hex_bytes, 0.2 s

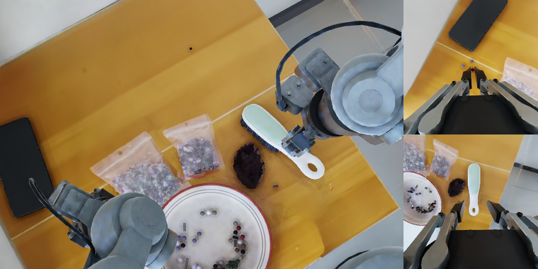R 156 1029 298, -11 99 11, 70 0 72, 53. L -206 1122 186, -37 91 20, 48 0 88, 8. Camera 1139, 0 96 28, 100 0 0

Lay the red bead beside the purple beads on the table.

8008008008008008007587F57FB807800800800C55
